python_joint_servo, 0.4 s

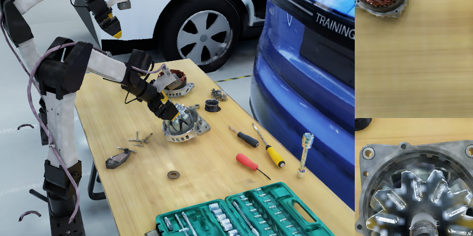R joints 41 99 64 -11 25 30, 385 21 130, 75 11 -65, 6 -99 -9, 93. L joints 13 76 99 -85 7 11, 270 272 321, 49 0 -87, 0 -100 0, 94. Camera 27 -1041 759, 29 80 -52, 94 -34 0
right.servo_j([0.721, 1.732, 1.116, -0.187, 0.440, 0.529])
right.gripper.move(0.093)
left.servo_j([0.220, 1.320, 1.725, -1.477, 0.117, 0.197])
left.gripper.move(0.094)

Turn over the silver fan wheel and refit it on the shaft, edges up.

right.servo_j([0.712, 1.780, 1.111, -0.154, 0.458, 0.537])
right.gripper.move(0.094)
